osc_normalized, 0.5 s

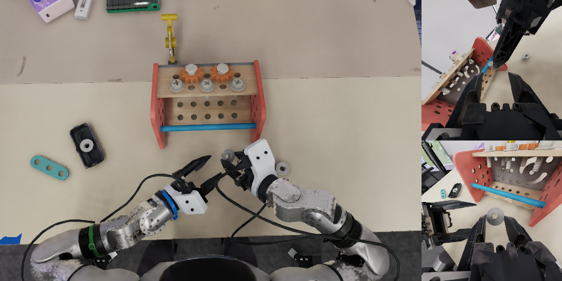R 257 -60 122, 61 59 -53, 55 -80 -25, 32. L 238 -19 121, 63 -76 -15, -69 -45 -56, 45. Camera 103 -6 847, 26 -1 -97, -2 -100 1

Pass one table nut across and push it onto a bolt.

[-0.004, 0.034, 0.004, 0.007, -0.005, 0.019, 1.00, -0.006, -0.002, -0.005, 0.000, 0.001, 0.000, -0.13]
